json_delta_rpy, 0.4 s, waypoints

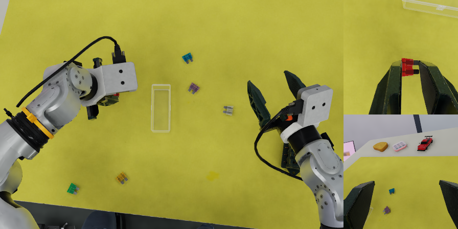R 356 -174 160, 86 47 -21, 40 -86 -31, 72. L 341 101 53, 14 -37 -92, -97 -25 -5, 17. Camera 106 -26 992, 21 2 -98, 8 -100 0

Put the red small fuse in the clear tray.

{"right": {"position": {"x": 0.0, "y": 0.1, "z": 0.1}, "rotation": {"roll": 0.1, "pitch": 0.0, "yaw": 0.1}}, "left": {"position": {"x": -8.4, "y": -60.6, "z": 12.2}, "rotation": {"roll": 9.3, "pitch": -1.1, "yaw": -6.4}, "grip": 0.00}}
